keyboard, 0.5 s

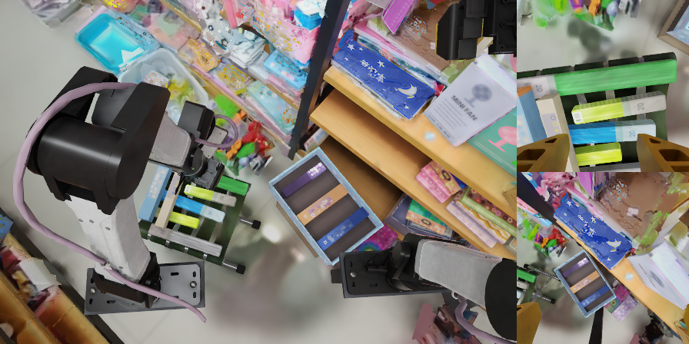R 289 396 293, -1 89 45, 100 -1 4, 94. L -128 813 245, 5 99 16, 90 2 -43, 44. Camera 704, 0 96 28, 100 0 0

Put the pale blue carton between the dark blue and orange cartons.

L> a69 f5 s10 q5
